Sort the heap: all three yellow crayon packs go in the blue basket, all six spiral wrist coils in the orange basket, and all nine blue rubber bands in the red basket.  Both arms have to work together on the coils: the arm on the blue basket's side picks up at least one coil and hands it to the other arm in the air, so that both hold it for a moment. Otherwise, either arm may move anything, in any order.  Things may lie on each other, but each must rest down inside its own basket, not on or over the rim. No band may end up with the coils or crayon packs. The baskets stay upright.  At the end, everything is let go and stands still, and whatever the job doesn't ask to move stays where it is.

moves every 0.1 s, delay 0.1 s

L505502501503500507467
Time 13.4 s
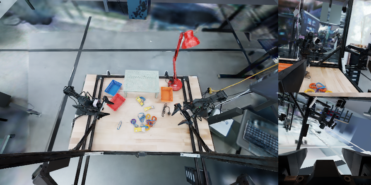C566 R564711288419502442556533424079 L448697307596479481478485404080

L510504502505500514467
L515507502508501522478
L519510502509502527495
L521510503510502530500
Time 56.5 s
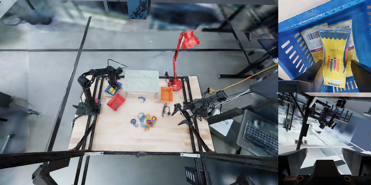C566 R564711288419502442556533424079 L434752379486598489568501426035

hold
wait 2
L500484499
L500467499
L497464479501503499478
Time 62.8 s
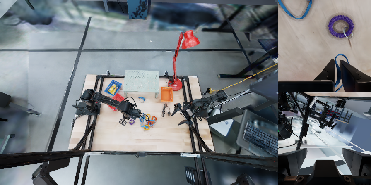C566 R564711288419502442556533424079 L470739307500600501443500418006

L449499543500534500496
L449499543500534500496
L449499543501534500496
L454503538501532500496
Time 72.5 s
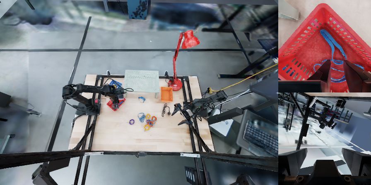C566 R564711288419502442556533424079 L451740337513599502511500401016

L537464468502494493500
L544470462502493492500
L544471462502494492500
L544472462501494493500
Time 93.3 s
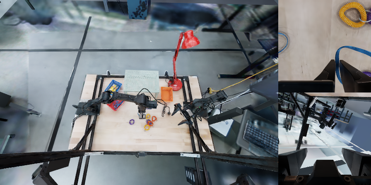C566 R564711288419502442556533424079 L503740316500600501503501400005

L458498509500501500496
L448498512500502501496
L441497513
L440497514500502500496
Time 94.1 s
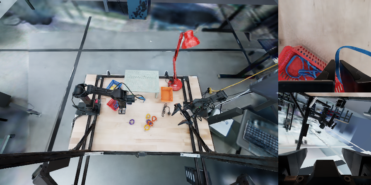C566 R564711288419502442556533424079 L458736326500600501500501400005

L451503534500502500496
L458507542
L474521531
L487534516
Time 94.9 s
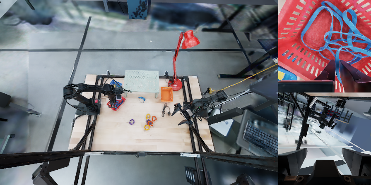C566 R564711288419502442556533424079 L440751341500600500498500400007

L500500500500501500510
hold
hold
hold
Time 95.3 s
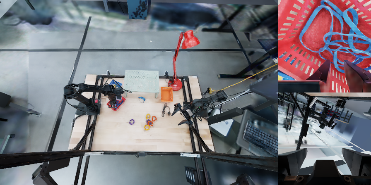C566 R564711288419502442556533424079 L440751341500600500498500400017

hold
hold
L500485500
L500470499
L511466487501506501500
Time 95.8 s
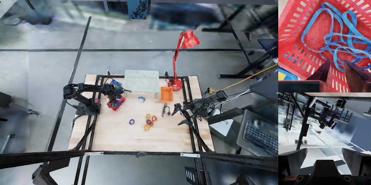C566 R564711288419502442556533424079 L440745341500600500497500400017

L520470474502512502500
L532481462503519501500
L537490456504523502500
L544497462504524502500
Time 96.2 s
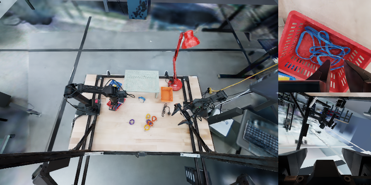C566 R564711288419502442556533424079 L449737329498600503477503403017

L550499471504524502500
L549501489505528503500
L546503501506532503500
L548506516506533504500
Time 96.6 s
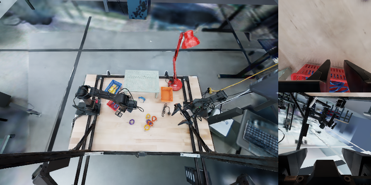C566 R564711288419502442556533424079 L470738321497599511439507421017

L553507524506533503500
L554508529506532503500
L554508529506532503500
L552508528505531503500
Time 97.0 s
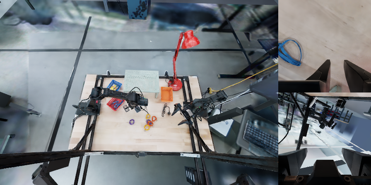C566 R564711288419502442556533424079 L489741329498598518413507452017

L550507527505530503500
L539505521504523502500
L529504515504517502500
L514502507502508501500
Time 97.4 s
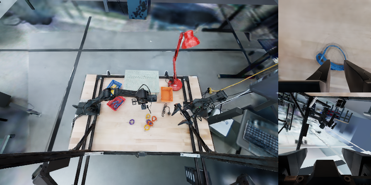C566 R564711288419502442556533424079 L507745339502597523401505489017

L504500502
hold
hold
hold
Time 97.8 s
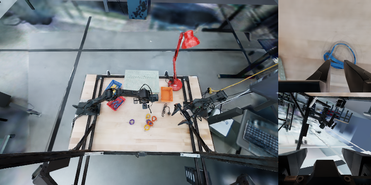C566 R564711288419502442556533424079 L508745340502597524400504492017

L501513504
L502526507
L502528508
L502524506500501499500
L501519505
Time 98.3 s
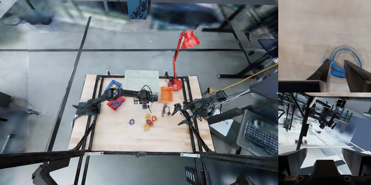C566 R564711288419502442556533424079 L509755343503597524400505492017

L501519505
L500511503
L500504501
L500500500500500500484
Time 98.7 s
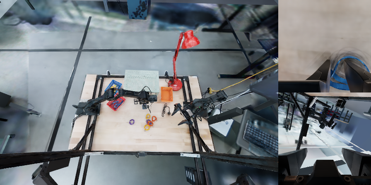C566 R564711288419502442556533424079 L509759344503597524400505492017

L500500500500500500484
L500501500500500501493
hold
hold
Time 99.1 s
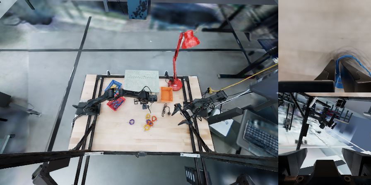C566 R564711288419502442556533424079 L509759344503597524400505493005

hold
L499490497
L499479495
L499467492
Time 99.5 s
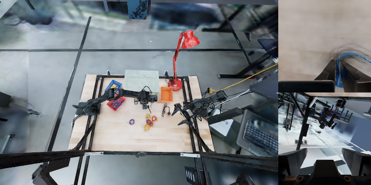C566 R564711288419502442556533424079 L509756343502597524400504493005

L498460491
L498463491
L498469492
L499484495
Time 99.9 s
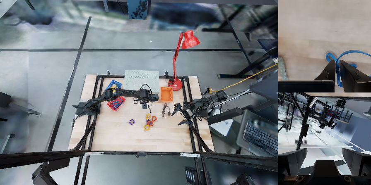C566 R564711288419502442556533424079 L508742339502597524400504493005

L500494499
hold
hold
hold
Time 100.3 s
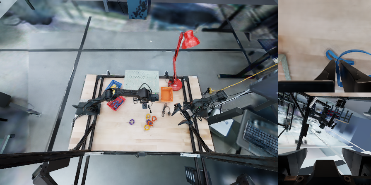C566 R564711288419502442556533424079 L508740339503597524400504493005

hold
L487499497500503500496
L473498494500505500496
L456497492500508501496
L446496489500510502496
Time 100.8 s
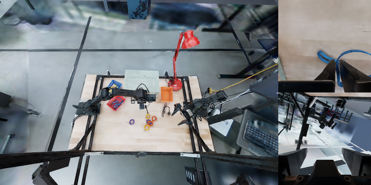C566 R564711288419502442556533424079 L501740338503597524400504497005

L439497488500511502496
L438497488500511502496
L438496489500512502496
L437496490500512502496
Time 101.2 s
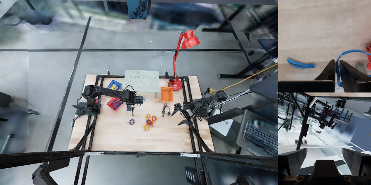C566 R564711288419502442556533424079 L477738333504597523401502512005

L442501508500511502496
L447505525500509502496
L466519526501506501496
L481532518500504500496
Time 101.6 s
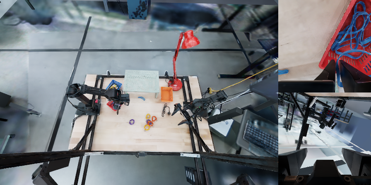C566 R564711288419502442556533424079 L455738338505597522404499527005

L493533508
L498528503
L501516499500500500514
L500507500500499501513
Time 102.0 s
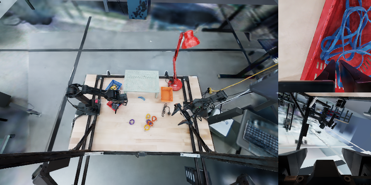C566 R564711288419502442556533424079 L452749341507597522404500529006

L500501500500499500511
hold
hold
hold
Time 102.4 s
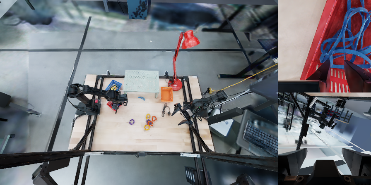C566 R564711288419502442556533424079 L452751341506597522404499528017

hold
L500486501
L500472500
L513464493502497499511
L525465487504493499511
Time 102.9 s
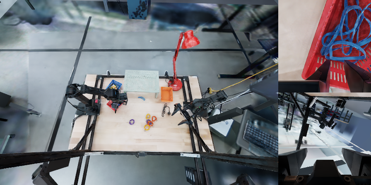C566 R564711288419502442556533424079 L453742340506597522404499528021

L543480489506487497507
L551497494507483497500
L557506500508482497500
L558508503509482497500
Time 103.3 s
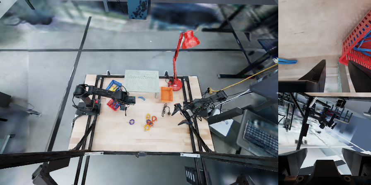C566 R564711288419502442556533424079 L473738337504594533400502507028

L558509504509482497500
L557509504508483497500
L554508504507483496500
L552508504507484496500
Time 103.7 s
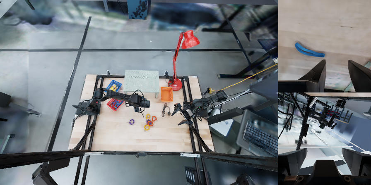C566 R564711288419502442556533424079 L496743338498590544402507483028

L540506503506488497500
L529504502504491497500
L514502500502496499500
L505501499
